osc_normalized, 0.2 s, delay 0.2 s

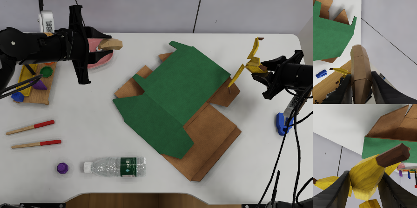R 385 -298 173, 50 54 -68, -77 64 -6, 37. L 379 113 309, 48 -64 -60, 81 6 58, 26. Camera -5 2 856, 39 -1 -92, 0 -100 1

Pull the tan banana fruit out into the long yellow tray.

[0.080, -0.128, -0.091, -0.006, 0.091, -0.099, 1.00, 0.068, 0.126, -0.079, 0.114, -0.043, 0.053, 1.00]
